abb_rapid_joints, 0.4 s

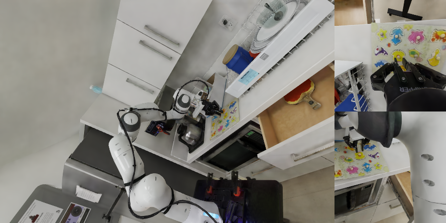R joints 20 40 -12 -101 -2 137 -4, 633 69 49, -6 -16 -99, -25 96 -14, 25. Camera -26 -774 567, 49 86 -16, 31 -34 -89
MoveAbsJ [19.7,40.4,-12.5,-101.3,-2.1,136.8,-4.2], vmax, fine, tool0;
g_MoveTo 25.4;

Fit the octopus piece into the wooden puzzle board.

MoveAbsJ [19.9,40.1,-12.6,-102.0,-2.5,137.2,-4.4], vmax, fine, tool0;
g_MoveTo 26.2;
